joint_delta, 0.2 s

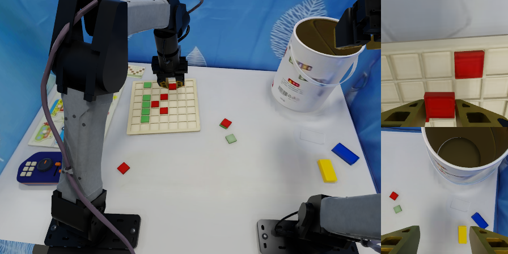R joints -12 77 97 -84 -5 -10, 274 -270 301, 45 1 -90, 0 -100 -1, 44. L joints -19 130 105 -63 0 -21, 424 90 34, 4 -1 -100, 5 -100 1, 23. Camera -81 6 554, 55 3 -83, 4 -100 -1

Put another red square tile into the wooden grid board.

R500500500500500500501 L496504497504491475497
